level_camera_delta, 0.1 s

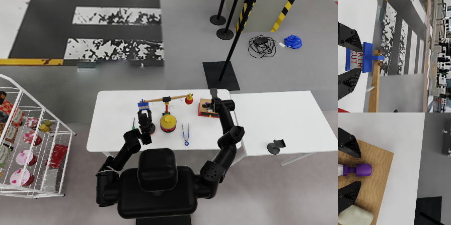R 342 1277 795, -8 83 55, 99 0 14, 46. L -167 1090 627, -17 32 93, 99 2 17, 30. Camera 1395, 1 87 49, 100 -1 0

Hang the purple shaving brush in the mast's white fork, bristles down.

R500506504500500500499 L500500500500500500502
